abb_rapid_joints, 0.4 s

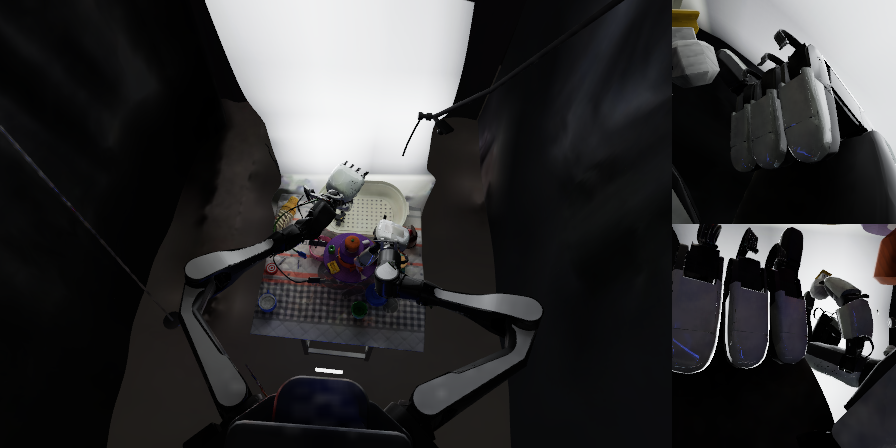R joints -13 -65 38 -80 -75 55, 446 -92 143, 36 67 -65, -88 47 -1, 87, tips 31 130 72, 33 14 80, 22 74 7, 37 72 -7, 50 71 -23. L joints 10 -86 82 -48 -25 127, 606 -37 187, 32 -44 -84, 78 -38 50, 30, tips 25 -98 78, 24 -42 80, 19 -76 9, 34 -74 0, 49 -77 -18. Camera -94 -8 1162, 52 1 -86, 4 -100 1
T_ROB_R: MoveAbsJ [-13.3,-64.5,38.5,-79.7,-74.9,54.8], vmax, fine, tool0;
T_ROB_R: g_MoveTo 87.1;
T_ROB_R: Set_thumb [30.9,129.8,72.4];
T_ROB_R: Set_index [33.1,14.4,80.5];
T_ROB_R: Set_middle [21.9,74.2,6.7];
T_ROB_R: Set_ring [37.5,72.2,-6.6];
T_ROB_R: Set_little [49.6,71.5,-22.6];
T_ROB_L: MoveAbsJ [10.4,-85.9,81.6,-48.1,-25.0,126.7], vmax, fine, tool0;
T_ROB_L: g_MoveTo 29.6;
T_ROB_L: Set_thumb [24.5,-97.9,78.0];
T_ROB_L: Set_index [24.4,-41.9,79.7];
T_ROB_L: Set_middle [19.0,-75.8,9.0];
T_ROB_L: Set_ring [34.4,-74.2,0.1];
T_ROB_L: Set_little [48.8,-77.2,-18.4];

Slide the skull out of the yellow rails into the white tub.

T_ROB_R: MoveAbsJ [-12.8,-65.0,37.7,-79.3,-74.0,54.6], vmax, fine, tool0;
T_ROB_R: g_MoveTo 93.0;
T_ROB_R: Set_thumb [30.9,129.4,72.4];
T_ROB_R: Set_index [33.2,14.5,80.5];
T_ROB_L: MoveAbsJ [19.6,-99.1,100.4,-31.6,-23.7,114.9], vmax, fine, tool0;
T_ROB_L: g_MoveTo 0.0;
T_ROB_L: Set_thumb [24.5,-98.4,78.1];
